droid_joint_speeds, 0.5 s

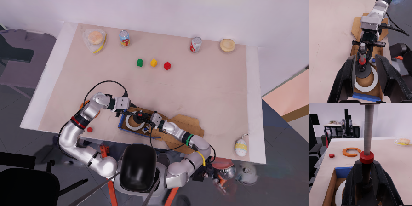R joints -58 -51 80 -6 62 -27 12, 282 51 133, 30 95 5, 95 -31 5, 13. L joints -108 85 -84 -4 -73 19 -66, 270 71 236, 3 -81 -59, -100 2 -8, 30. Camera 2 -39 1057, 36 2 -93, 10 -99 2

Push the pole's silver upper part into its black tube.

[0.00, 0.00, 0.00, 0.00, 0.00, -0.01, -0.01, 1.00, 0.00, 0.01, 0.01, -0.01, 0.00, 0.00, 0.01, 0.63]
